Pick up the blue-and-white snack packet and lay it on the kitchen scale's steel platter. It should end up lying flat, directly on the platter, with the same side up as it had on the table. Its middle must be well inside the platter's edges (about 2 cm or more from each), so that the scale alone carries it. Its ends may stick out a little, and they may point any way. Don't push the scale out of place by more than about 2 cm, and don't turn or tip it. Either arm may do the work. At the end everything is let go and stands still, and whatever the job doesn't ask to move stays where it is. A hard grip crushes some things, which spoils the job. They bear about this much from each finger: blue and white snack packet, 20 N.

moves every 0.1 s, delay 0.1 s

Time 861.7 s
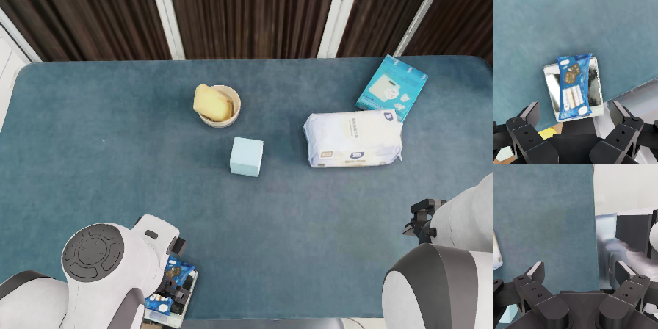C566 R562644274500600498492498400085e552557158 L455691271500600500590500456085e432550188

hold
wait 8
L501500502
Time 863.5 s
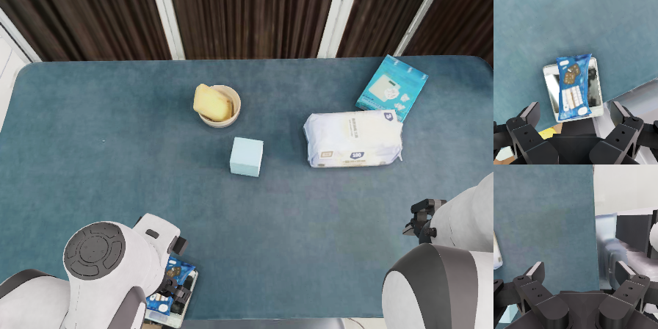C566 R562644274500600498492498400085e552557158 L455691272500600500590500456085e432550189

hold
hold
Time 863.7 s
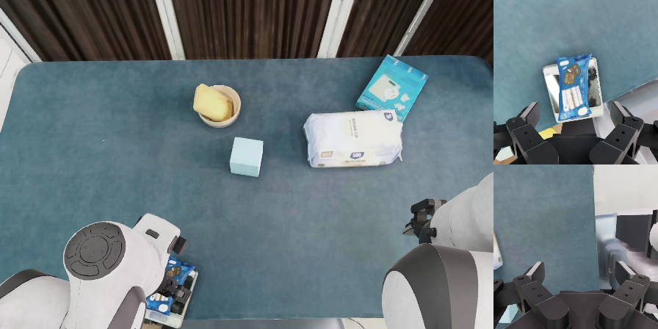C566 R562644274500600498492498400085e552557158 L456691272500600500590500456085e432550189

hold
hold
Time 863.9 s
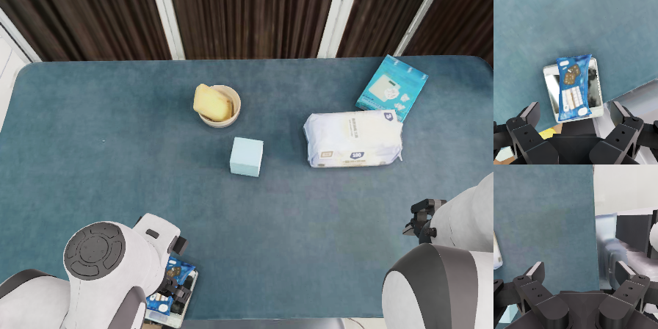C566 R562644274500600498492498400085e552557158 L456691272500600500590500456085e432550189

done
